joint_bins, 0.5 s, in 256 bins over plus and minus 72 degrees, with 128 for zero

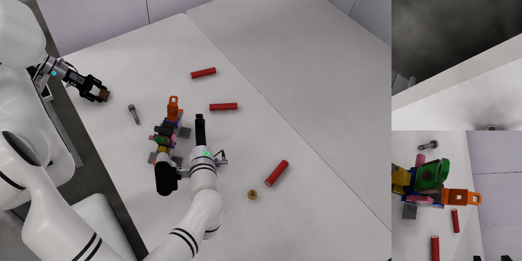R joints 17 83 -123 -80 -41 -36 -8, 395 -80 204, 45 82 -36, 17 31 93, 28. L joints 7 -72 154 64 157 -37 -21, 232 324 20, 61 -44 -66, 59 81 0, 48. Camera 115 -540 935, 29 50 -82, 86 -51 0

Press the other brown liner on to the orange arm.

128 128 128 128 128 128 128 110 127 127 128 125 128 126 128 119
